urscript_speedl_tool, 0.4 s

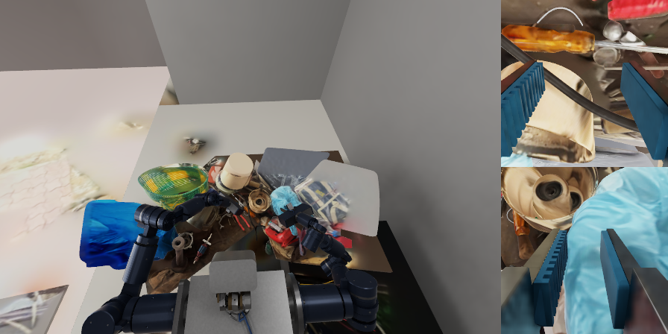R 183 1022 504, -33 70 63, 89 0 46, 19. L -78 1133 577, 36 88 33, -72 3 70, 43. Camera 1249, 0 79 62, 100 0 0

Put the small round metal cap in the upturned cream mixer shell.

speedl(in_tool([0.000, 0.000, 0.000, 0.00, 0.00, 0.00]), a=5) # right
rq_move(204) # right
speedl(in_tool([0.033, 0.002, 0.032, 0.03, 0.06, 0.00]), a=5) # left
rq_move(137) # left
